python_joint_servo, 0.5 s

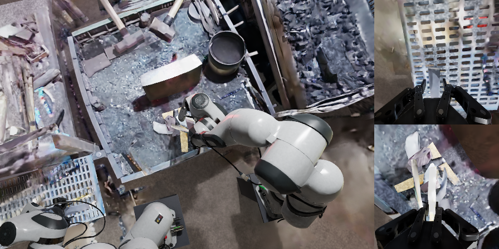R joints 41 25 -7 -135 5 156 -28, 417 -33 126, -2 -4 -100, 84 -54 0, 22. L joints 38 -9 32 -158 8 147 -28, 142 656 239, 0 -2 -100, 100 0 0, 54. Camera 198 92 1304, 18 -5 -98, -25 -97 0
right.servo_j([0.716, 0.428, -0.122, -2.353, 0.082, 2.729, -0.481])
right.gripper.move(0.022)
left.servo_j([0.666, -0.162, 0.556, -2.751, 0.145, 2.571, -0.488])
left.gripper.move(0.054)

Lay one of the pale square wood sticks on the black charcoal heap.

right.servo_j([0.627, 0.301, -0.149, -2.444, 0.089, 2.706, -0.507])
right.gripper.move(0.000)
left.servo_j([0.706, -0.421, 0.448, -2.772, 0.238, 2.341, -0.550])
left.gripper.move(0.060)
